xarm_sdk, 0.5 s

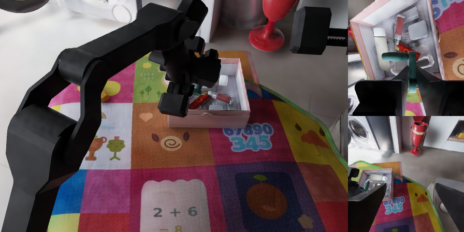R 351 -290 303, 78 -12 -61, -15 -99 0, 86. L 457 -63 91, 29 -25 -92, -88 30 -36, 8. Camera -18 -5 572, 63 -3 -78, -5 -100 0
right.set_servo_cartesian([350.9, -289.8, 303.3, 179.9, -52.3, -8.6])
right.set_gripper_position(849)
left.set_servo_cartesian([456.5, -63.2, 90.8, -158.7, -7.6, -111.7])
left.set_gripper_position(82)

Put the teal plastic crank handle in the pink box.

right.set_servo_cartesian([350.9, -289.8, 303.5, 179.8, -52.3, -8.6])
right.set_gripper_position(845)
left.set_servo_cartesian([456.7, -62.7, 62.2, -158.7, -7.6, -111.8])
left.set_gripper_position(0)
